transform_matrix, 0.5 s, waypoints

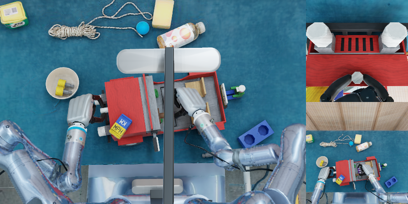R 354 -35 80, -13 90 -42, 99 15 0, 49, tips -35 94 120, -52 131 136, -53 87 95, -55 85 65, -70 83 53. L 328 178 122, 13 -78 -61, 99 16 0, 16, tips 19 102 110, 44 112 136, 38 76 82, 48 75 63, 62 70 51. Camera 49 14 1346, 25 0 -97, 0 -100 0
right matrix: -0.058 0.989 -0.133 0.354 0.415 0.145 0.898 -0.035 0.908 -0.003 -0.419 0.080; gripper: 0.049; thumb: -0.035 0.094 0.120; index: -0.052 0.131 0.136; middle: -0.053 0.087 0.095; ring: -0.055 0.085 0.065; little: -0.070 0.083 0.053
left matrix: -0.096 0.987 0.129 0.328 0.605 0.161 -0.780 0.178 -0.790 0.004 -0.613 0.122; gripper: 0.016; thumb: 0.019 0.102 0.110; index: 0.044 0.112 0.136; middle: 0.038 0.076 0.082; ring: 0.048 0.075 0.063; little: 0.062 0.070 0.051

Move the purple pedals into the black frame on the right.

right matrix: -0.062 0.989 -0.135 0.389 0.408 0.149 0.901 -0.031 0.911 0.001 -0.413 0.079; gripper: 0.000
left matrix: -0.096 0.987 0.127 0.329 0.609 0.159 -0.777 0.178 -0.788 0.003 -0.616 0.122; gripper: 0.000; thumb: 0.019 0.101 0.111; index: 0.043 0.111 0.135
